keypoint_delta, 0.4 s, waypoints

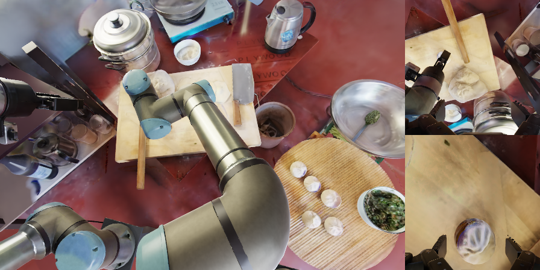R -256 783 362, -5 100 1, -72 -3 -69, 80. L -407 442 286, 9 88 46, -97 -2 22, 87. Camera 852, -11 92 37, 99 12 0

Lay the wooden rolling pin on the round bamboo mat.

R503470501495500497502500503 L500500500496500501504500499
